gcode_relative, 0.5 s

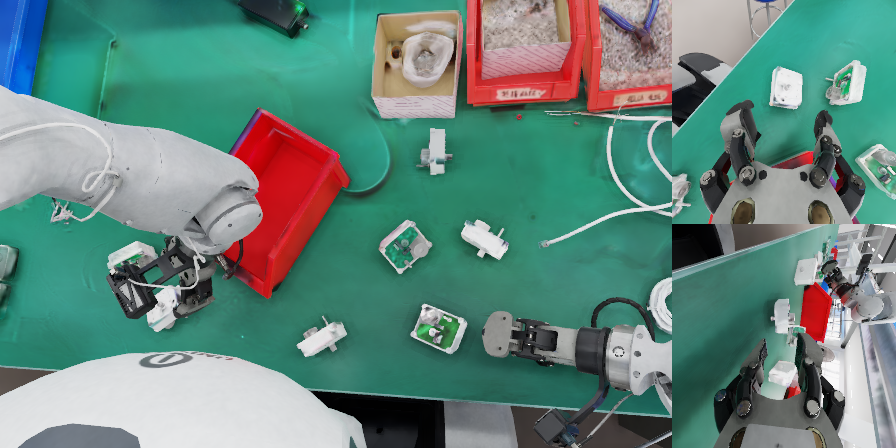R 167 -236 52, 10 92 -39, 15 37 92, 41. L 220 248 70, -40 60 -69, 79 61 6, 79. Camera 151 -200 850, 21 24 -95, 5 -97 -23

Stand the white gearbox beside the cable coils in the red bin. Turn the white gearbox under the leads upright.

T1 G91 G1 X0.0 Y0.0 Z0.0 A0.0 B0.0 C0.0 S39.8
T2 G91 G1 X0.7 Y1.0 Z-4.2 A-1.1 B3.3 C-2.4 S77.6
